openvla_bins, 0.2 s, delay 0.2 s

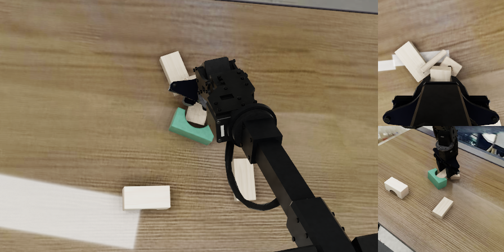R 18 -36 743, -15 2 99, 95 28 14, 28. Camera 725, 19 -23 -95

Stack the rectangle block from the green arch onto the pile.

130 126 120 127 128 128 69
